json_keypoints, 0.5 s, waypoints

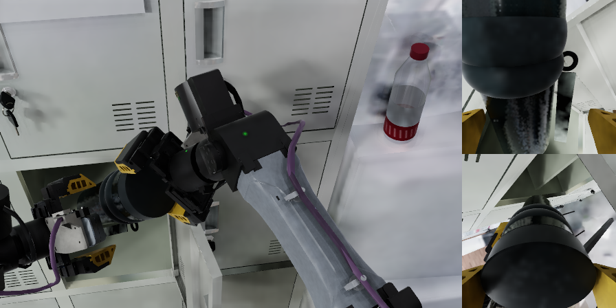R 251 -59 511, 35 59 -73, -36 -64 -68, 87. L 266 29 430, 49 -81 -32, -75 -21 -63, 93. Camera -230 -77 1112, 66 -13 -74, -16 -99 3
{"right": {"points": [209.3, -129.9, 598.7, 270.4, -25.2, 547.9, 232.0, -93.5, 474.4]}, "left": {"points": [206.9, 125.9, 468.0, 224.1, 17.1, 394.0, 308.5, 40.7, 465.3]}}

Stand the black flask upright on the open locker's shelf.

{"right": {"points": [208.9, -130.2, 598.3, 262.6, -38.4, 533.3, 238.3, -81.4, 487.4]}, "left": {"points": [222.6, 107.2, 473.6, 247.9, -2.0, 402.7, 328.8, 27.8, 475.7]}}
